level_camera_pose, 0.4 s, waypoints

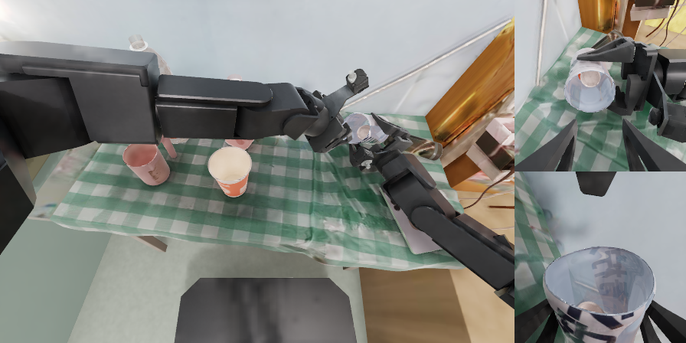R 247 417 357, -34 2 94, 47 -86 19, 70. L 172 370 311, 75 61 26, 32 0 -95, 46. Base. Camera 521, 0 87 50, 100 0 0
R562604339466502594547414519070 L543593328575561526532500405046 B500500500

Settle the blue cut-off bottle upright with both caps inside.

R563609338470505595560423523064 L531586325571563530539500408046
